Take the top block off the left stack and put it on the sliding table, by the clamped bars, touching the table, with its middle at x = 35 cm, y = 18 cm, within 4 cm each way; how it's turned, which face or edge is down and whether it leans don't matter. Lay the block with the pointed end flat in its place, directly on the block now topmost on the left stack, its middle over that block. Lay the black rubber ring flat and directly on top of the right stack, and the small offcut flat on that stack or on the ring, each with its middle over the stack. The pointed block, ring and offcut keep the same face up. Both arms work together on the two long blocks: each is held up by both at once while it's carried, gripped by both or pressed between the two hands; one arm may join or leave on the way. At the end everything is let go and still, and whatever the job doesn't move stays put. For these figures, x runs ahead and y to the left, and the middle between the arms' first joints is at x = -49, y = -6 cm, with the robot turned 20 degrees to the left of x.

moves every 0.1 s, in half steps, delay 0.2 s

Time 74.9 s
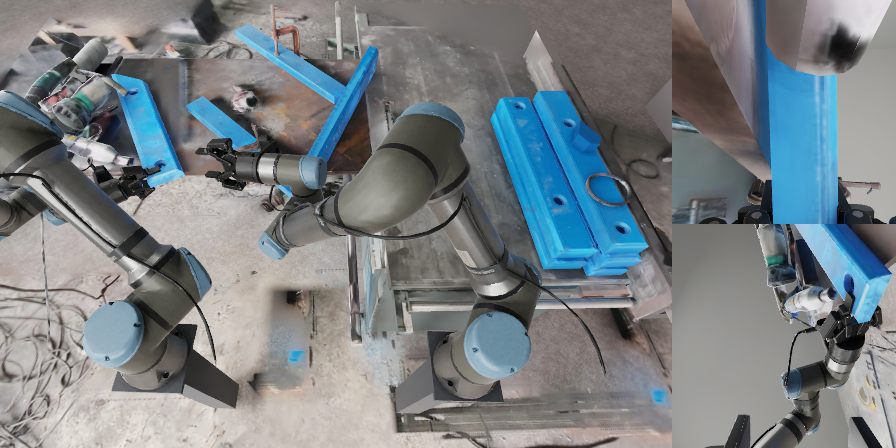C559 R413686408406521526513595472065 L362734439585499553500400499035

L500498500500500500465
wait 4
L502498498
L503494493
L507488486498500498490
L509482477497500497490
L514474470495500495490
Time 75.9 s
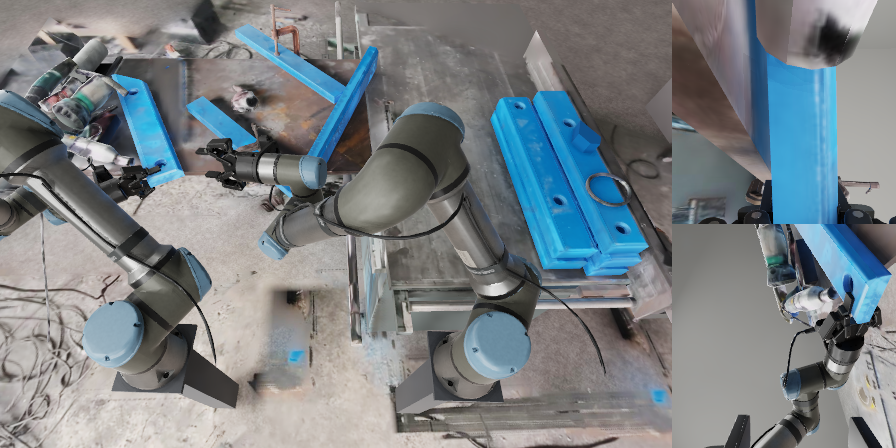C559 R413686408406521526513595472065 L363733438585499553499400500035

L516472468495500495490
L521466463495500495490
L522464458495500495490
L526456449494502493490
L525454447492502493490
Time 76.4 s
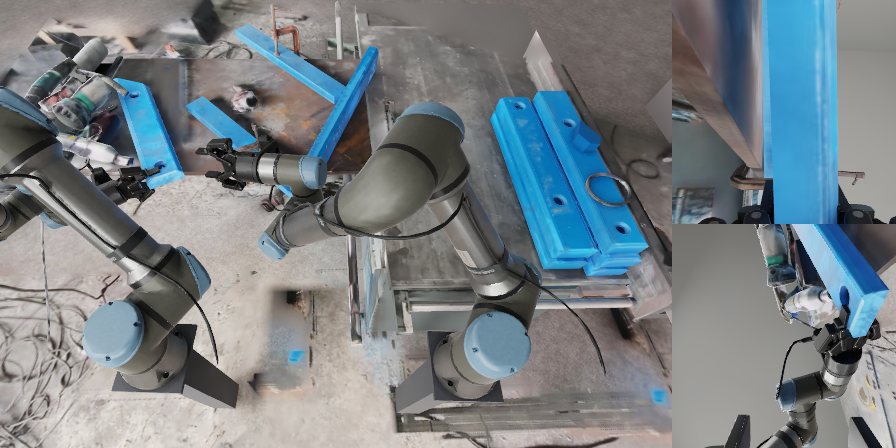C559 R413686408406521526513595472065 L368725430585498553495400504035

L524452442492502493490
L522452440492500493490
L517454435492502493490
L514456432492504493490
L508460425494506493490
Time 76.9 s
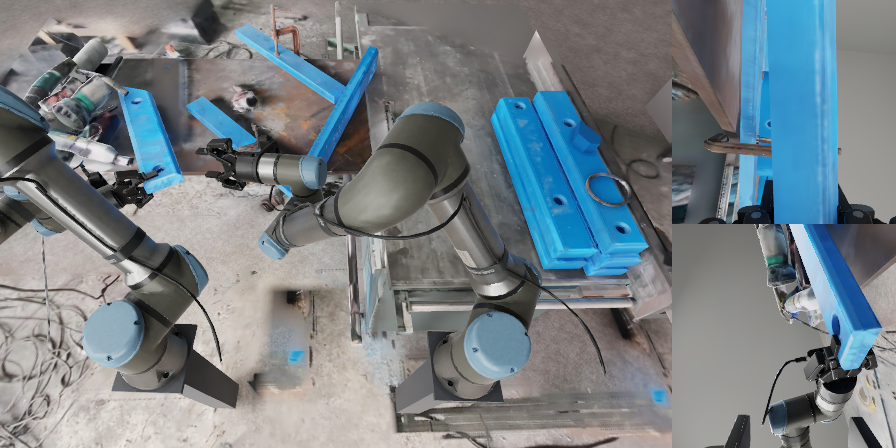C559 R413686408406521526513595472065 L372716418585497552491401509035

L503462421494506493490
L499464418495508495490
L496464417493508495490
L494464415495508495490
L494464415495508495490
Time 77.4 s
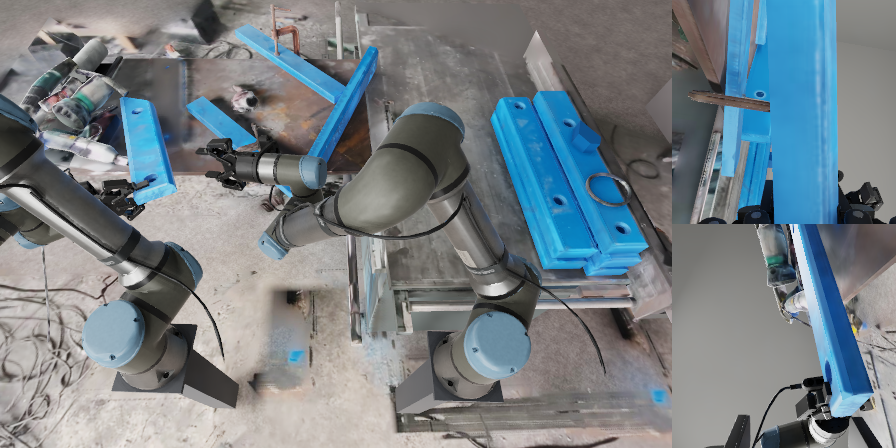C559 R413686408406521526513595472065 L373706399588495547487402515035

L494464417495508495490
L496466417493508495490
L497466419492506493490
L497466419493508495490
L496468427495506495490
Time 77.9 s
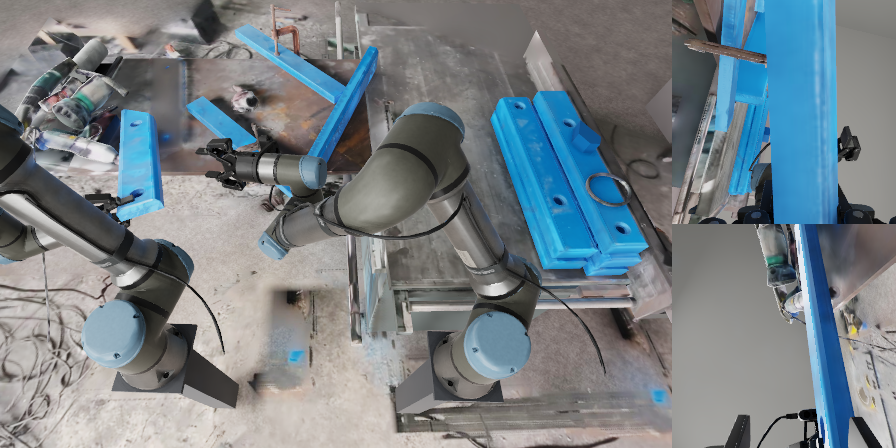C559 R413686408406521526513595472065 L372699382590495542485403520035

L496472435495506497490
L497478449497504495490
L497482460
L498488472
L498492482498500498490
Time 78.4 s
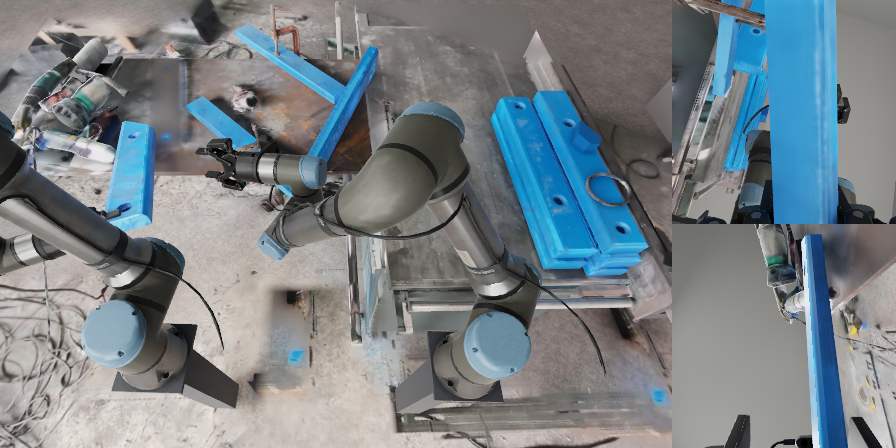C559 R413686408406521526513595472065 L371694369592493538483404523035

L500496492
L501498496
hold
hold
hold
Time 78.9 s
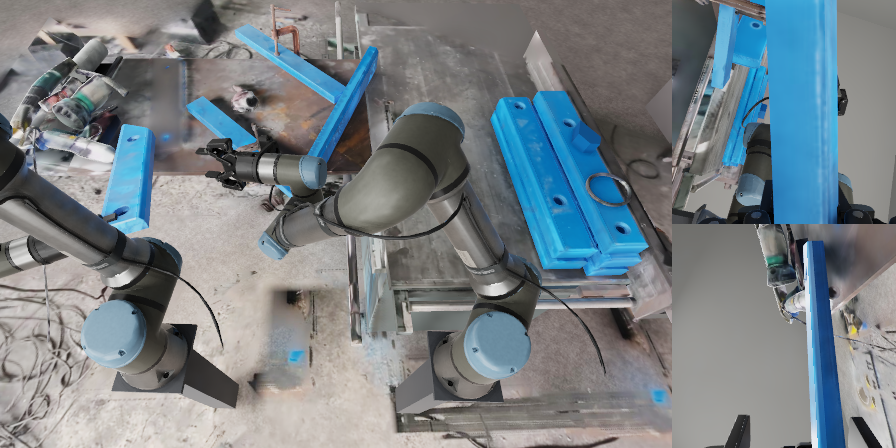C559 R413686408406521526513595472065 L371693366592493539483404524035

hold
R494504501
R488506503
R472512504
R460516505
R440526507500498502500
R430532507
R416538508500496500500
R410540509
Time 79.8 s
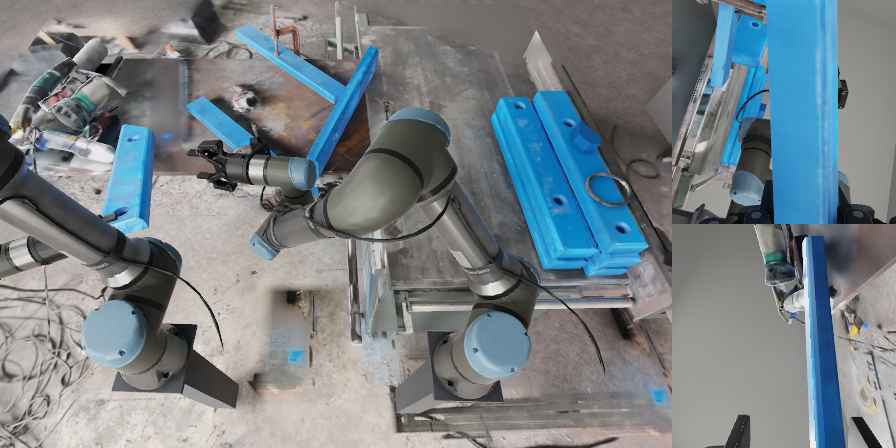C559 R403691409405520525513595472065 L371693366592493539483405524035

R405542514500496500500
R406544512
R414544517
R422542519
R430542527
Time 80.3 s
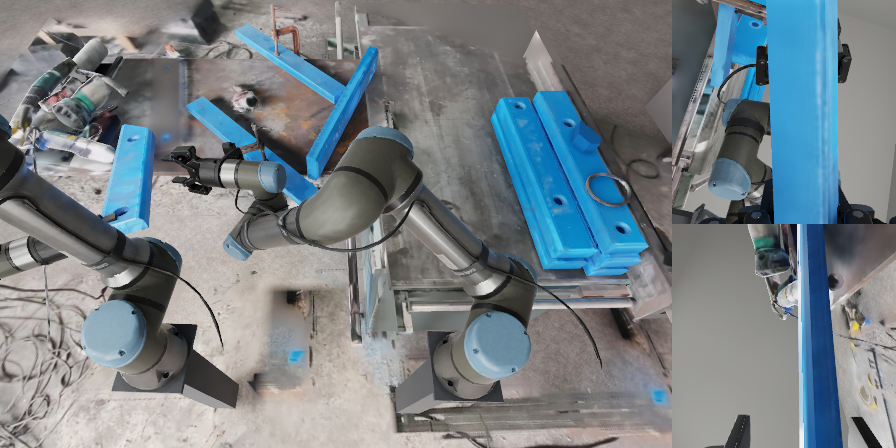C559 R383700412405520523513595473065 L371693366592493539483405524035

R433542531
R439536530
R443532529
R448524526
R450520523
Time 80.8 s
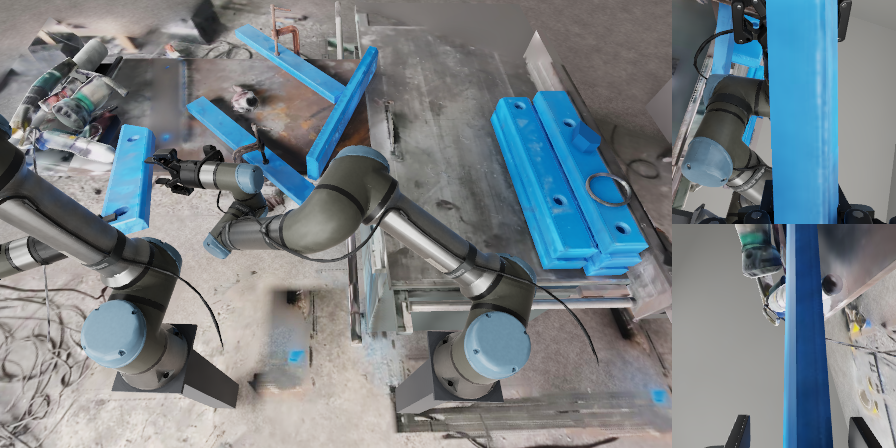C559 R368708419405520523513595473065 L371693366592493539483405524035

R453514520
R455514520
R466510513
R477508509
R490504502500498500460
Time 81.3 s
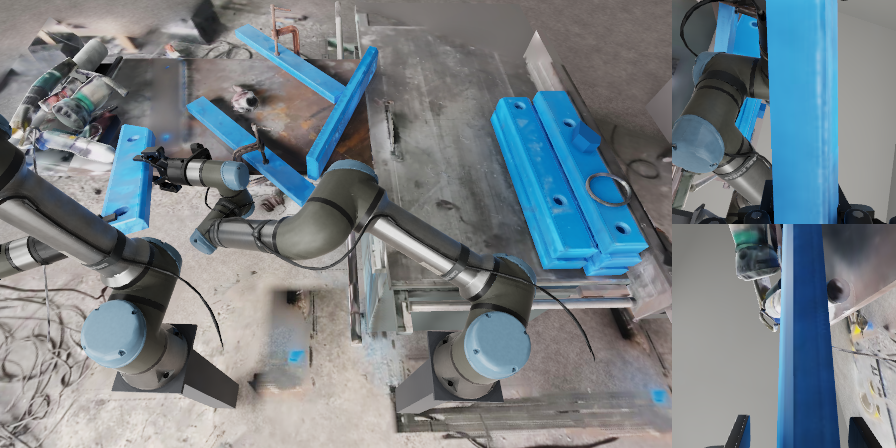C559 R358711424405520523513595473065 L371693366592493539483405524035

R494502501500498500460
R498502500500498500460
R500502502500500500460
R500496502500500500464
R500496502500500500464
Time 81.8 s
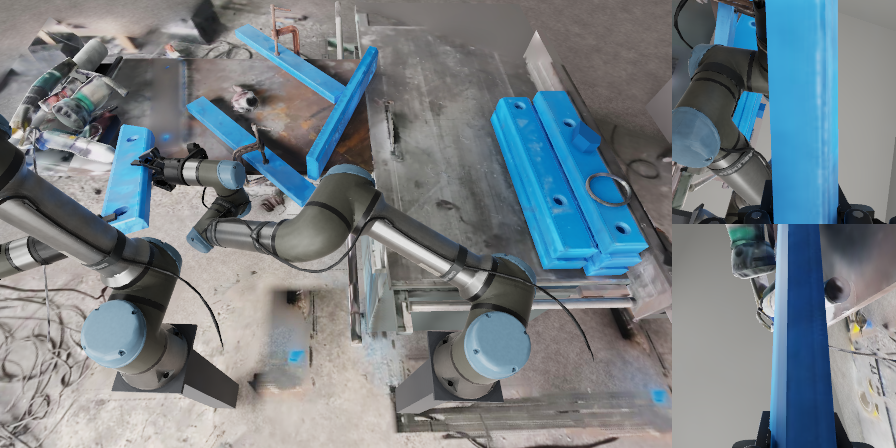C559 R356712424405520522514595473036 L371692366592493539482405524035

R500498502500500500464
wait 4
R500496502
R500496502
hold
R501492504 L498496502
R501488506502502502490 L499492504
R500476510504500499490 L497480507502500498490
R499464513506500499490 L498470511503500495490
R498448517507498496490 L497456513505500493490
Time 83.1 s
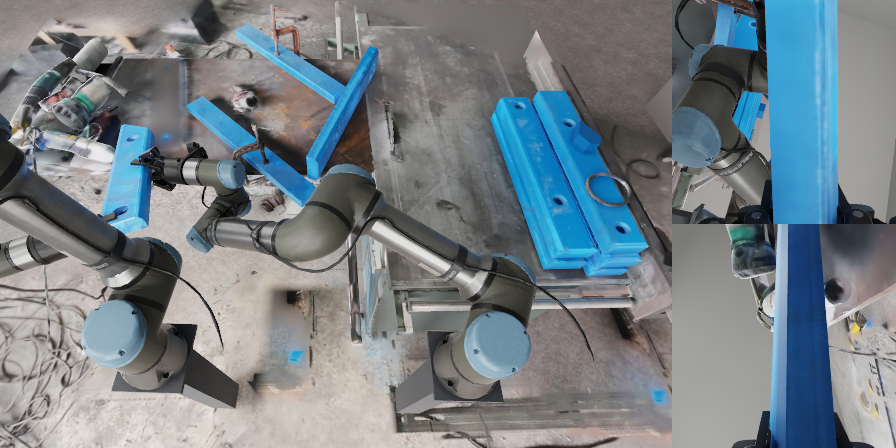C559 R357712424405520523514595473035 L371692367592493539482405524035

R498434521507500496490 L498450517505498493490
R502416526509500494490 L498436521506498490490
R506410529509500492490 L501432522508500490490
R515406533511502494490 L503430524508504490490
R521410532511504494490 L507436521509506492490
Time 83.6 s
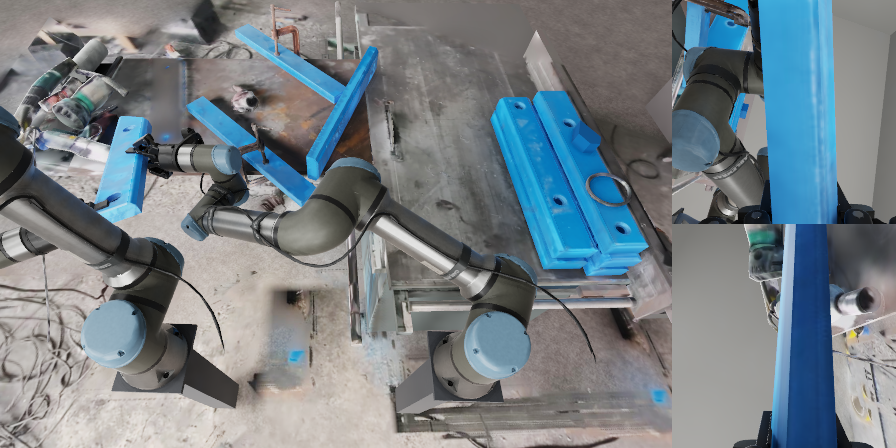C559 R356700429406525523520596478035 L371680371591485539476405520035

R535416531511510496490 L512444520509508494490
R543422530509512496490 L516450519509510496490
R558430530510516498490 L522458518509516496490
R564432531512516499490 L524464517510518498490
R578436530515522501490 L530472518512522499490
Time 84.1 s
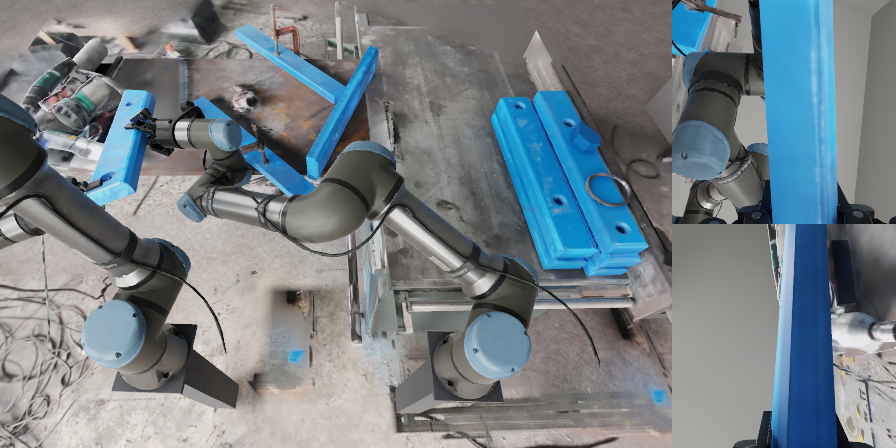C559 R364684435409528531523596483035 L373668375592478532472405516035

R588438530515524503490 L535476519512524499490
R599438534515528503490 L538478524513528501490
R601438533515528503490 L538476526513530501490
R606436534515530503490 L542476532513530501490
R607438532515530503490 L544478531512530499490
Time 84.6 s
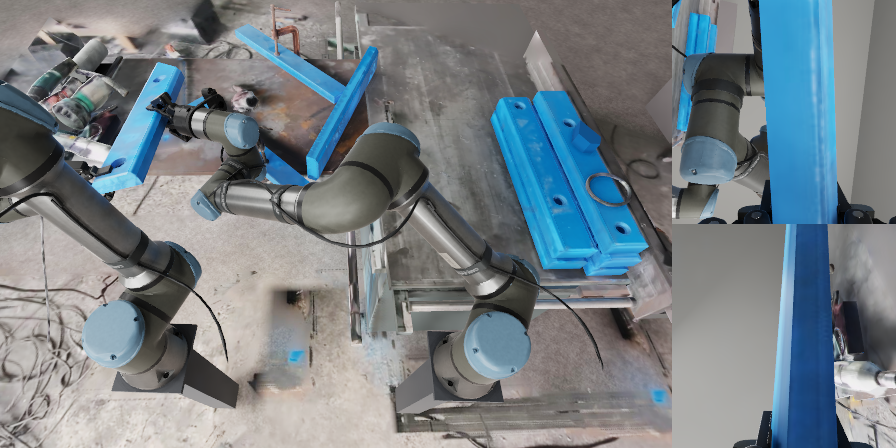C559 R385672443418523552520597489035 L382662381597477509476404511035

R611442529513528503490 L548478533512528499490
R610444525513526503490 L550478530512528499490
R614448518511526502490 L557480527510526500490
R618450515511526502490 L563480525508524498490
R623456508508524500490 L572482519506522499490
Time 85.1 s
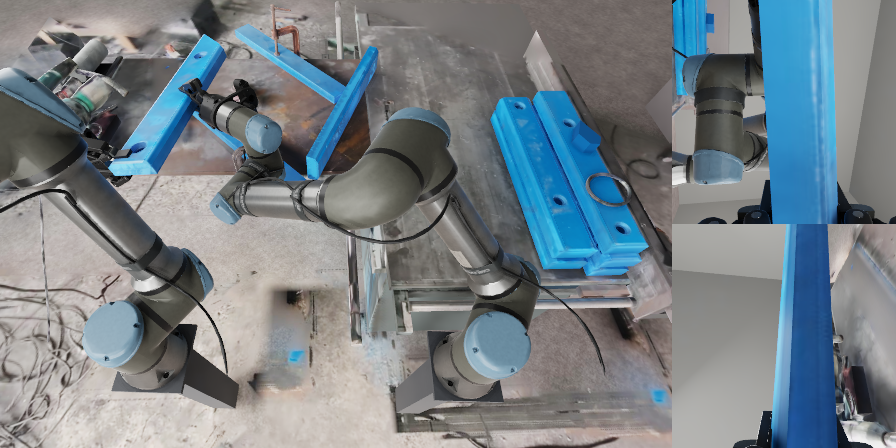C559 R407663448429518568518598493035 L392658387597477488478403508035

R624458506508522500490 L576482518506522499490
R628462497506520501490 L584482508504520499490
R631464492506520501490 L589484505503520497490
R635470483504516499490 L597484495502516498490
R637472481502516500490 L601486492502516498490
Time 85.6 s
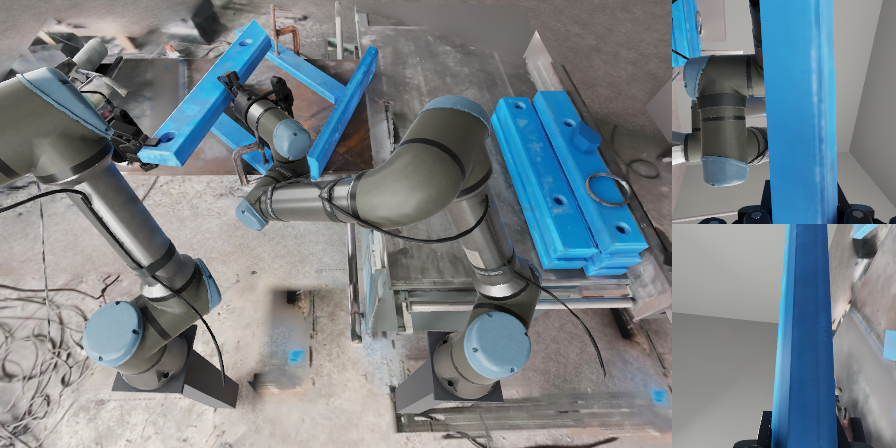C559 R437656448443515581518598494035 L411654391593477470478403508035

R635480473500512498490 L607488483500512498490
R635484471500514500490 L608490479497512497490
R634486467498512498490 L611490474497510497490
R634486467498512498490 L611488474497512497490
R634486465498510498490 L611488472497512497490
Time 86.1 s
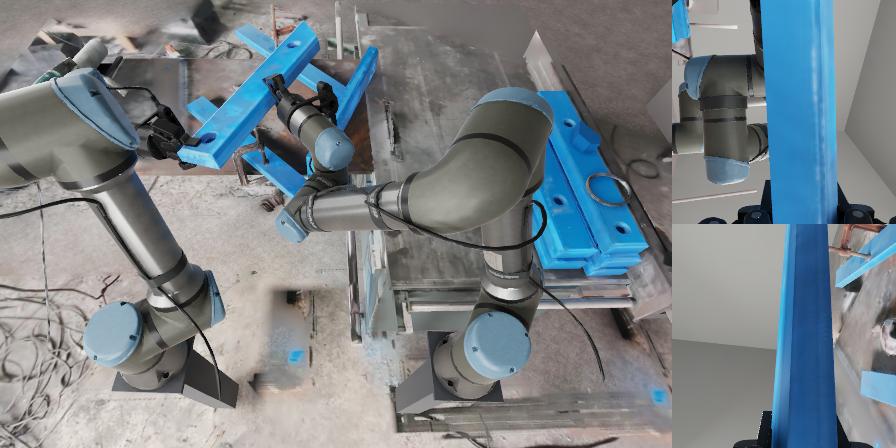C559 R466654442451518585520598491035 L435652387589474462477403511035

R634488465500510498490 L611490472497512497490
R634488465498510498490 L611492474495510497490
R634488467498512498490 L611490474495510497490
R634490467498512498490 L611492476495510497490
R634488467500512498490 L611492476497510497490
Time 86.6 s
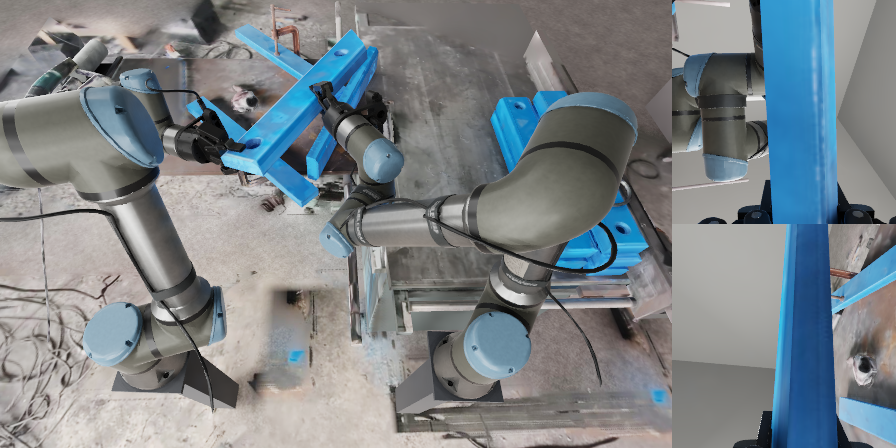C559 R495653434458521588522597487035 L460651382585471456476404516035

R636490466498512498490 L611492476497510497490
R636490466498512498490 L611492476497512497490
R636492466498512498490 L611492476497512497490
R636490466498510498490 L611494476497512497490
R634492467498510498490 L609494476495510495490
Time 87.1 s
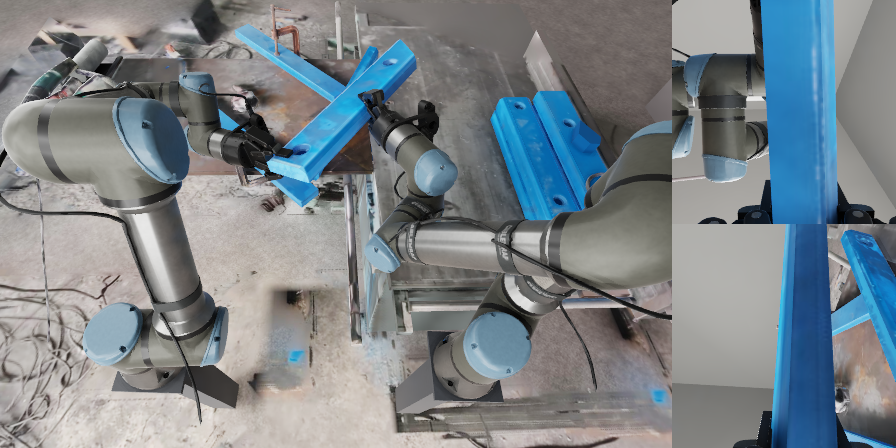C559 R522652427465524591522596483035 L483649377581468450475405520035

R634492467497512497490 L610494478495510495490
R500500500500500500490 L500500500500500500490
R500500500500500500490 L500500500
R503496503 L497502503
R512488497 L499500496
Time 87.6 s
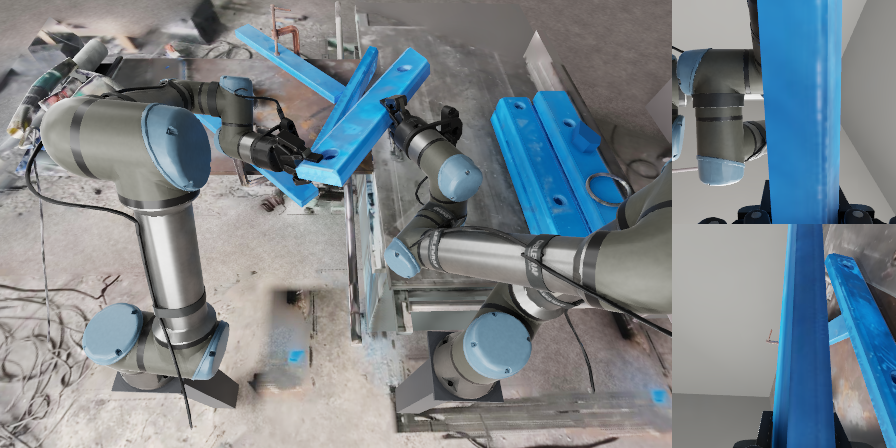C559 R528654425468527591524595480035 L493649375579467449475406522035

R493486508 L500498498
R493490504
R494492501 L502498502
R488494501
R488496501
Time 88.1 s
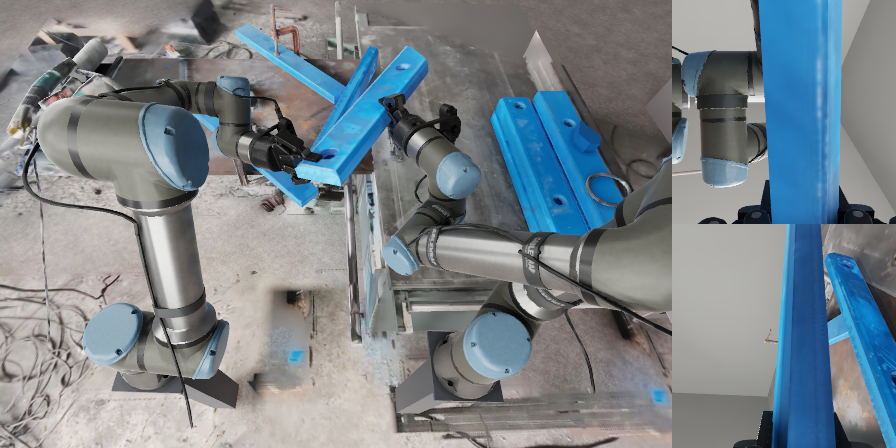C559 R528653426468527591524595481035 L493649375579467449475406522035

R487496499
R491494498
R491494498
R493494497
R495494495 L504500499
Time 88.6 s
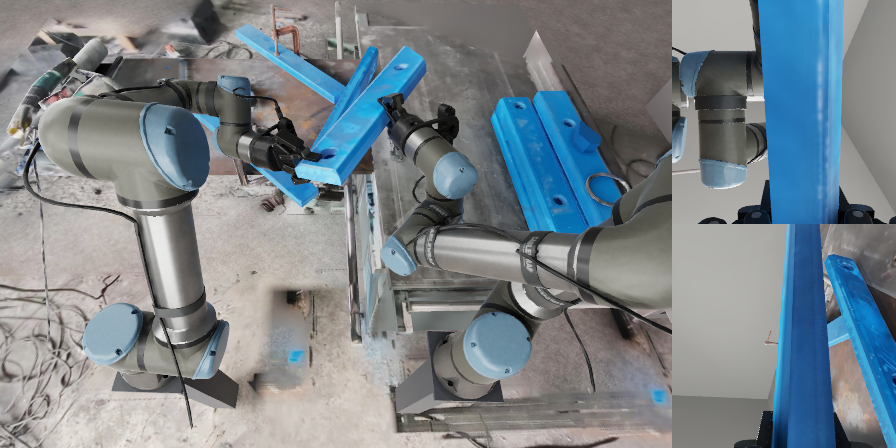C559 R528653426468527591524595480035 L493649375579467448474406522035

R497494495 L503500495
R505494493 L509500492
R512492491 L512498491498498500490
R524492489 L521498491
R532492489500498502490 L525498493
R542492487 L531500493
R548492485 L536500494
R554492484 L540500493498502500490
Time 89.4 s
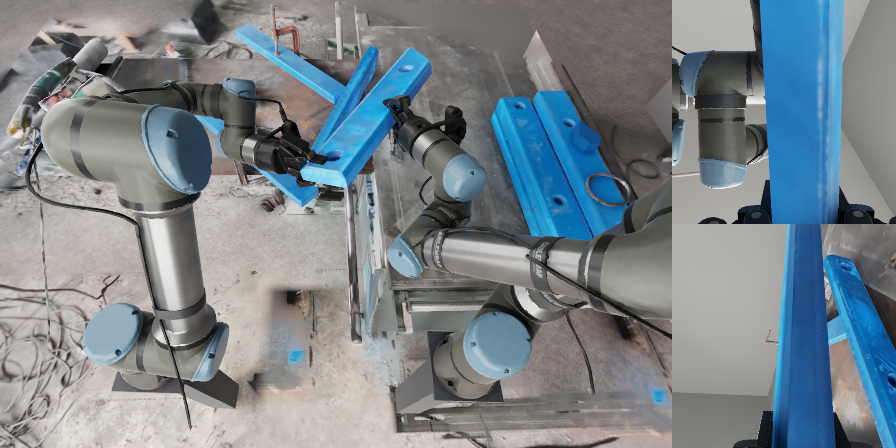C559 R532653424466527590524595480035 L497649373580466450475406522035

R556494484500502500490 L543500493
R560492483 L543500493
R559490481500502500490 L543500491
R560492483500504502490 L543500493500504500490
R560492483 L545498492
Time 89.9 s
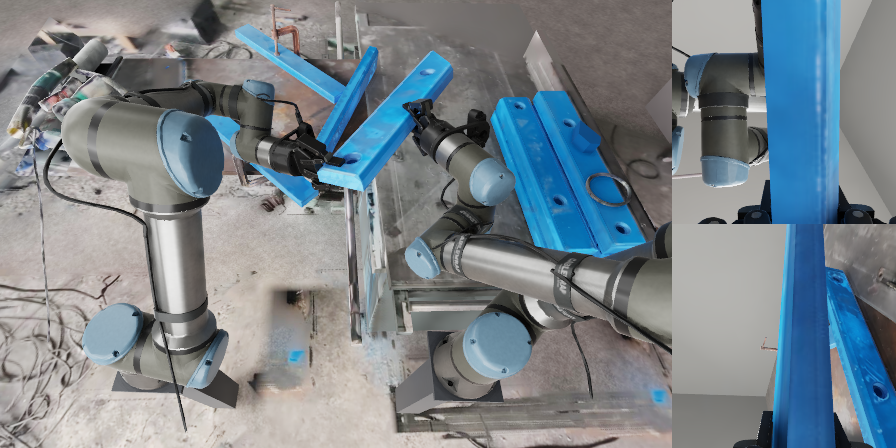C559 R544653420467528590524595479035 L506649372579466449475406524035

R560492483500506500490 L545498492500506498490
R558492483502506500490 L543498491500506498490
R560492483502508500490 L543500493500508498490
R560494483502508500490 L543500493502508498490
R562490483502508500490 L545500492502508498490
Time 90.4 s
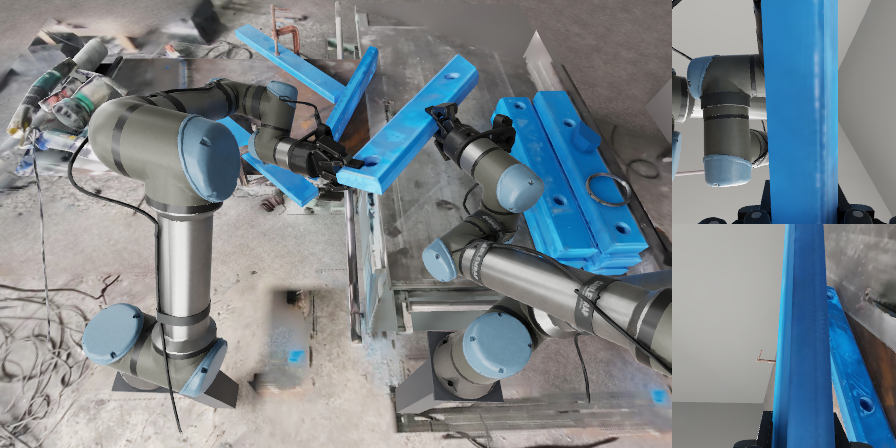C559 R557652417470529591523595478035 L516649371577466446476406525035

R560492483502508498490 L543500493502508498490
R560494483502508498490 L545500492500508498490
R560494483502510498490 L545498492500508498490
R558494483502508500490 L543498493500508498490
R554492486502508500490 L540498493502508498490
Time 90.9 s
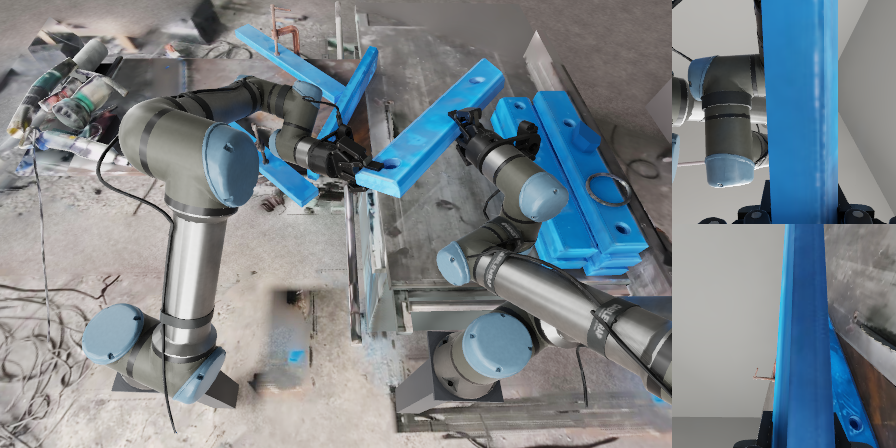C559 R570651413476529593523594477035 L526650369573465442476407526035

R548494487502506500490 L535500492502506498490
R543494489504506499490 L531500493
R535494490502506500490 L525500494500504498490
R529494492 L520498496
R520494496 L514498497
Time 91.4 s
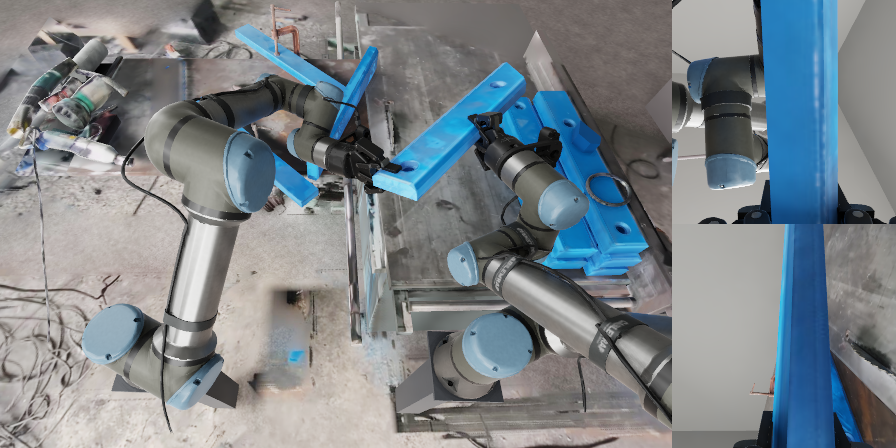C559 R580651410481529594523594476035 L534650368570464439476407527035

R514494497 L509498496502502500490
R508492498 L503498497
R506492499
R504494499
R502494502
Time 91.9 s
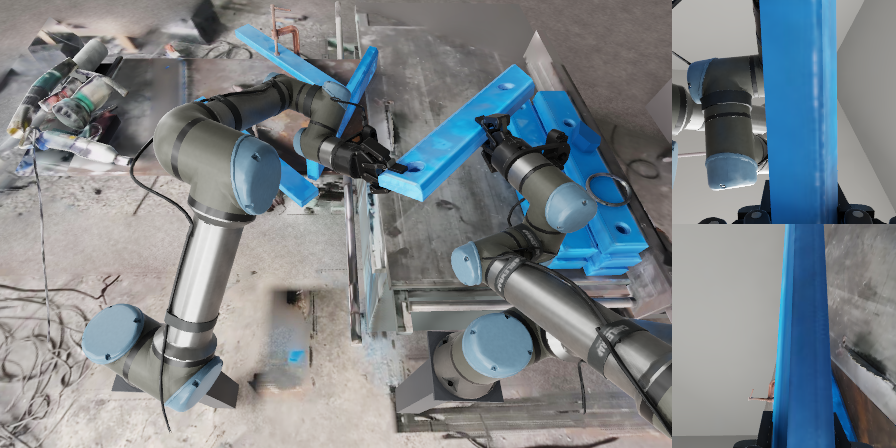C559 R582651409481529594523594475035 L536650368570464438476407527035

R502494502
R502492502
R502492502
R502492502
R502492502 L500496498500502498530
R502492502 L500496498500502498530
R502494502 L500496498500502498530
R500494500 L502500498500500500521
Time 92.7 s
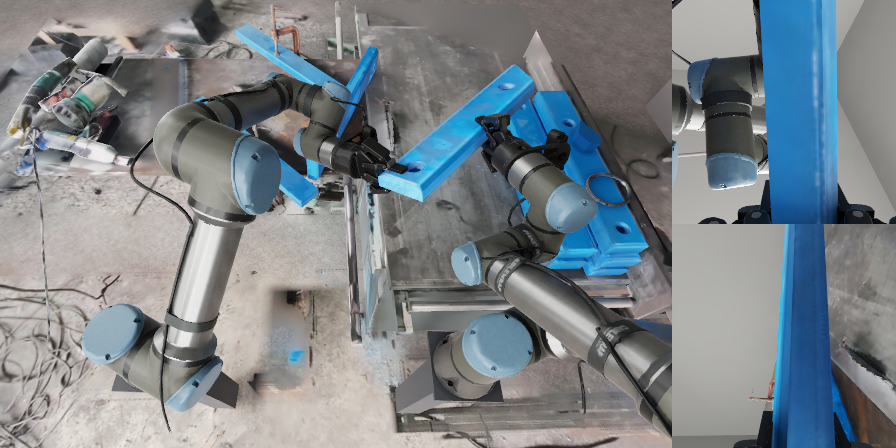C559 R582651409482529594523594475035 L536649368569464437476407527050

R500494500 L493502497500500500508
R500496498 L485504497
R500496500502504500490 L464506495
R502498502500506498490 L448508495
R505506503498512498490 L430504487
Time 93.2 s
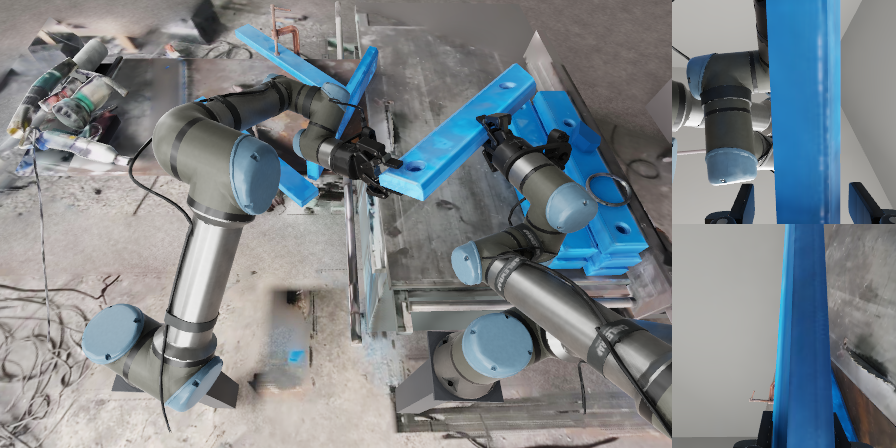C559 R582650409482528594523595476035 L533650367569464437476407527064

R509510504494516499490 L422498482
R512510508494524499490 L420478472
R519514510491530498490 L423464468
R520516516491536498490 L428448458
R522516518491542498490 L429444458
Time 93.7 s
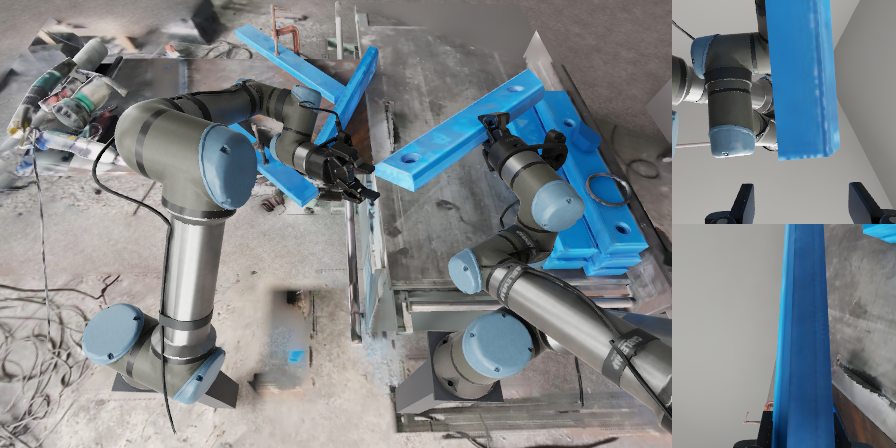C559 R585652411496532595520593470035 L517648363569464437476407527064

R525516519489544498490 L440448460
R525516519489546496490 L448454466
R527518521489544496490 L467470479
R525518521489546496490 L477478487
R529518522489546498490 L490490494
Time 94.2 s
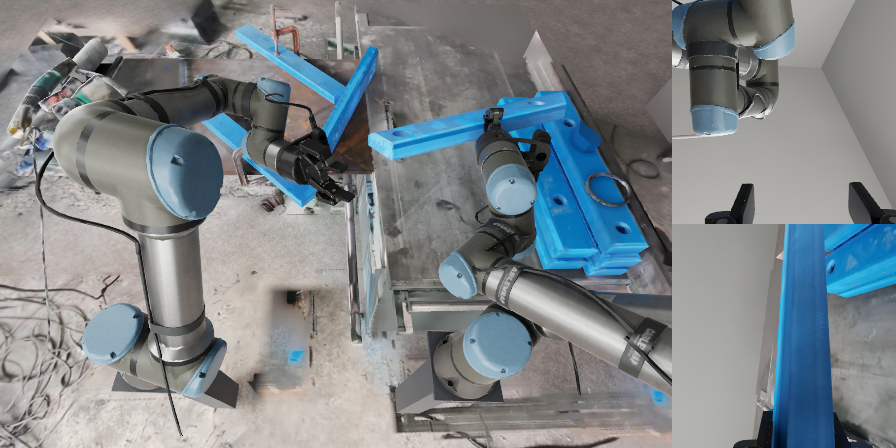C559 R590655415528539588509590458035 L504638354569464437476407527064

R529518522489546498490 L493494497
R532520524489544496490
R532520524489546496490
R536520525491546496490
R538520524491546496490
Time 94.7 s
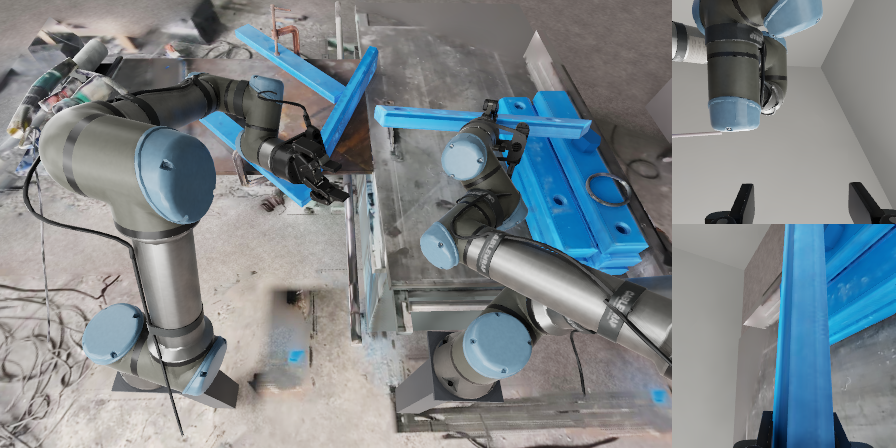C559 R596660420556545569494586449035 L503637354569464437476407527064

R544522525491546496490
R546522525493546497490
R551526526495546497490
R551526526495546497490
R555528527495546495490
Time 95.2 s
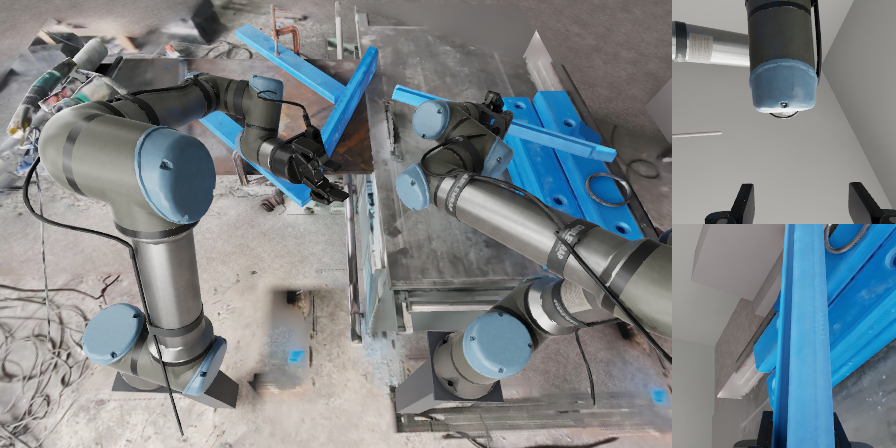C559 R605665426577547542476583450035 L503637354569464437476407527064

R559528526495546497490
R563530525495546497490
R565530525497548497490
R569534524499546496490
R573534525499546496490
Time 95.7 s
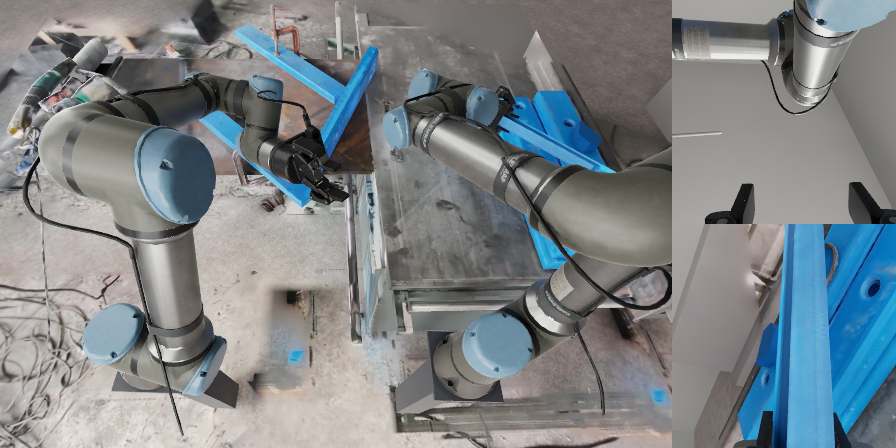C559 R619672433588547507459583461035 L503637354569464437476407527064

R575534525499546496490
R575534525499546494490
R576536522501546494490
R578534522499546496490
R574534521500544498490
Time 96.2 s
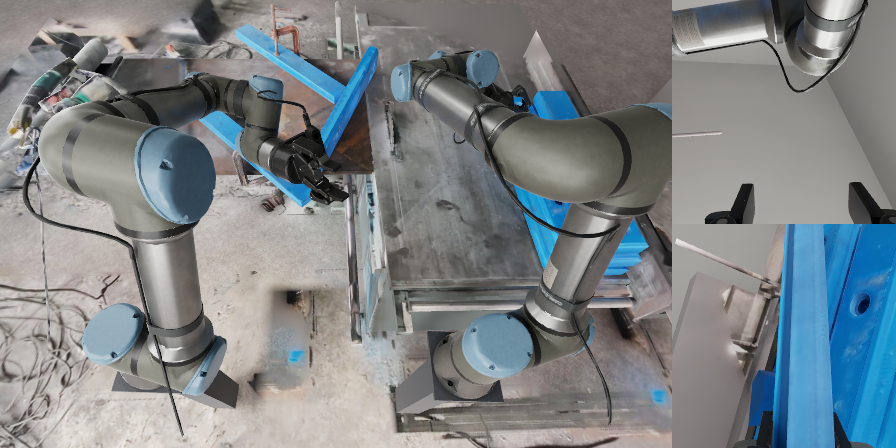C559 R635679439586544476451584478035 L503637354569464437476407527064

R569534518500540498490
R558538512499534496490
R553542509499530496490
R540548506498522498490
R535552503498518498490
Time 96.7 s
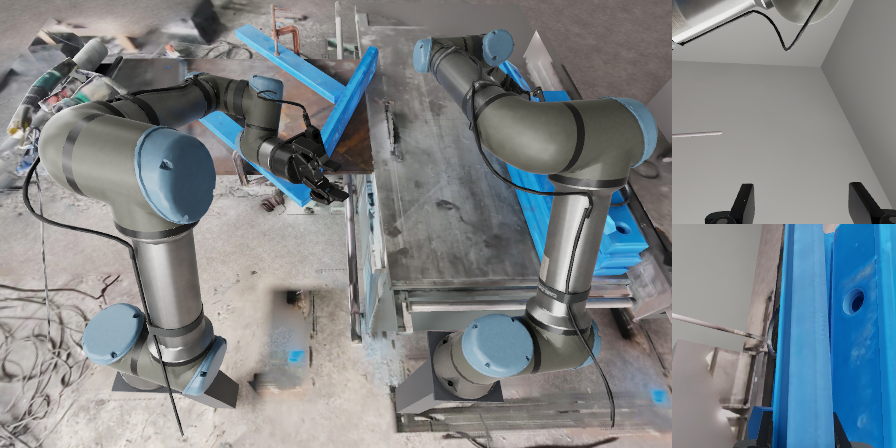C559 R648686443578544454448585493035 L503637354569464437476407527064

R524548499496512499490
R520542498496508499490
R512528497
R509518496498502500490
R505508495
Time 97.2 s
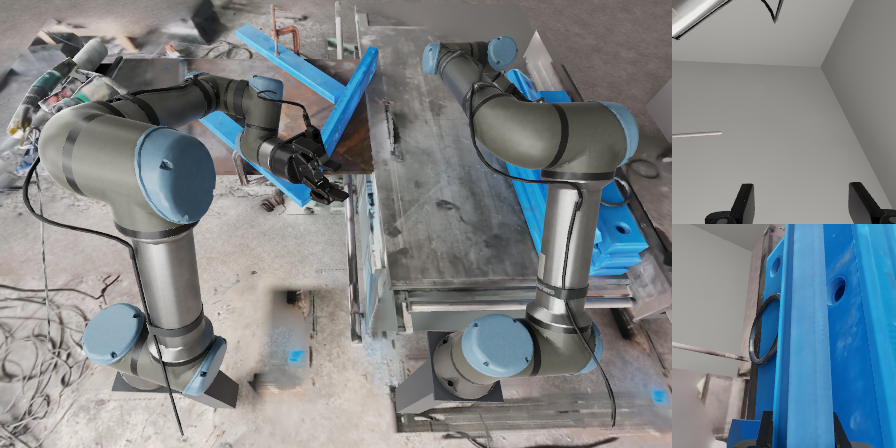C559 R653696444573543447448585498035 L503637354569464437476407527064

R503504493
R501502496
R501500496
R501500496
hold
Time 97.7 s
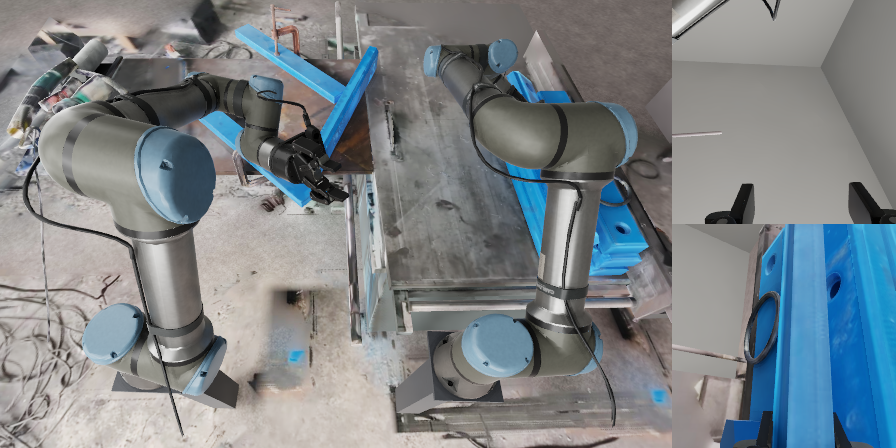C559 R654697444573543447448585498035 L503637354569464437476407527064

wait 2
R502502500
R503506497
R505512497500502498490
R507518496
R507520496
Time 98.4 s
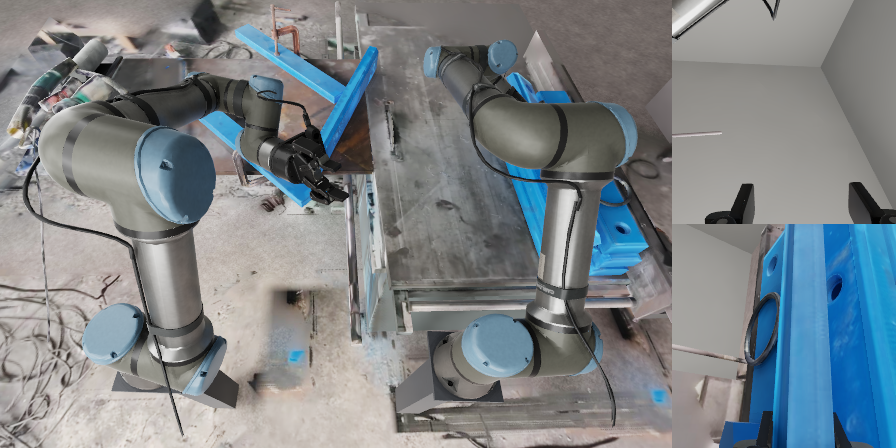C559 R654698443573543446448585497035 L503637354569464437476407527064

R507522496
R505518497
R504514499500502498490
R502506500
R500504500
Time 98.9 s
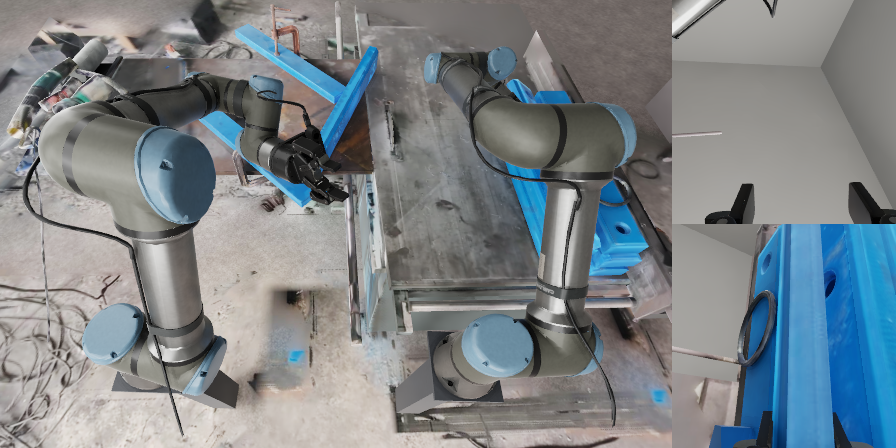C559 R656702442573542446449586497035 L503637354569464437476407527064

R500504500500500502526
R500504500500500502526
R500504500500500502526
R500498498500502500517
hold
